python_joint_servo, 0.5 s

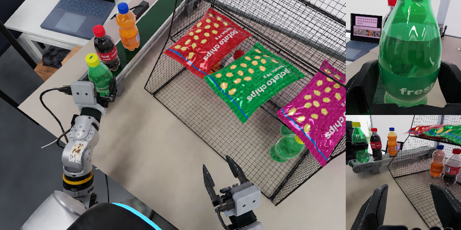R joints -4 -34 -7 -44 45 38 28, 261 -34 179, 55 83 0, 83 -55 -1, 52. L joints -8 10 37 -43 -15 49 5, 288 338 174, 87 49 -5, 49 -87 2, 61. Camera 103 -24 684, 36 25 -90, 57 -82 0
right.servo_j([-0.078, -0.593, -0.118, -0.772, 0.778, 0.664, 0.480])
right.gripper.move(0.052)
left.servo_j([-0.145, 0.172, 0.637, -0.742, -0.270, 0.849, 0.088])
left.gripper.move(0.061)

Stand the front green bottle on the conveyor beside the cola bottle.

right.servo_j([-0.078, -0.595, -0.117, -0.771, 0.781, 0.661, 0.476])
right.gripper.move(0.053)
left.servo_j([-0.226, 0.236, 0.736, -0.566, -0.220, 0.795, 0.140])
left.gripper.move(0.020)
